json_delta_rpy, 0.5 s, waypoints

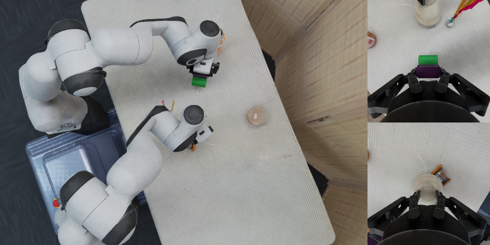R 473 -25 96, -1 -1 -100, -97 -26 1, 46. L 597 173 110, -11 -17 -98, -85 53 0, 59. Camera 393 -141 1495, 4 10 -99, 93 -37 0

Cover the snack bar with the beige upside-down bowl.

{"right": {"position": {"x": -37.6, "y": -50.4, "z": 2.8}, "rotation": {"roll": 0.5, "pitch": -0.5, "yaw": 1.1}, "grip": 0.07}, "left": {"position": {"x": -0.2, "y": 0.0, "z": 0.1}, "rotation": {"roll": 0.0, "pitch": 0.1, "yaw": -0.2}, "grip": 0.22}}
